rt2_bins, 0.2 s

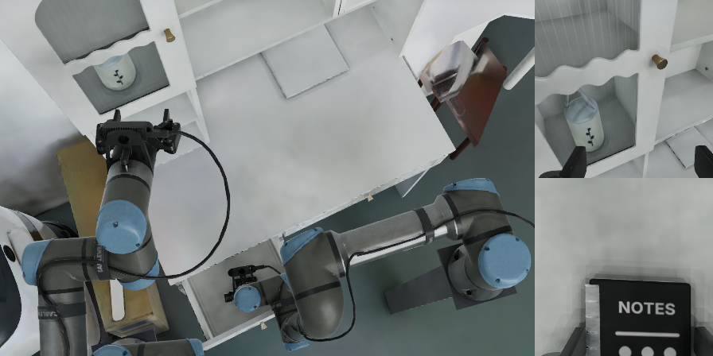R 155 132 -202, 18 -2 -98, -8 -100 0, 87. L 436 227 849, 82 -21 -53, -26 -97 0, 88. Camera -47 116 2037, 24 -7 -97, -27 -96 0

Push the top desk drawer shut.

0 126 133 136 128 125 130 0 128 128 128 128 128 128 1
